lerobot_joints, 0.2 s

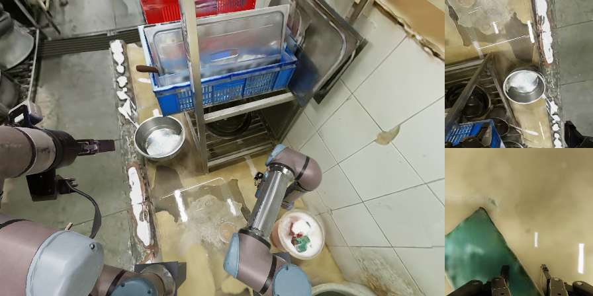R joints 58 7 88 -192 -97 -47, 490 -412 16, 4 -17 -99, -26 95 -17, 41. L joints 73 -127 111 -102 -80 -16, 371 291 971, 49 2 -87, -3 100 1, 88. Camera 123 -8 1427, 44 -6 -89, -7 -100 3
{"right_j1.pos": 58.1, "right_j2.pos": 7.5, "right_j3.pos": 87.7, "right_j4.pos": -192.0, "right_j5.pos": -97.0, "right_j6.pos": -47.4, "right_grip.pos": 47, "left_j1.pos": 72.9, "left_j2.pos": -126.9, "left_j3.pos": 111.3, "left_j4.pos": -101.7, "left_j5.pos": -80.3, "left_j6.pos": -16.2, "left_grip.pos": 100}

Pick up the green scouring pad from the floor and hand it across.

{"right_j1.pos": 57.5, "right_j2.pos": 7.1, "right_j3.pos": 86.9, "right_j4.pos": -190.8, "right_j5.pos": -96.9, "right_j6.pos": -48.0, "right_grip.pos": 47, "left_j1.pos": 72.9, "left_j2.pos": -126.9, "left_j3.pos": 111.3, "left_j4.pos": -101.7, "left_j5.pos": -80.3, "left_j6.pos": -16.2, "left_grip.pos": 100}
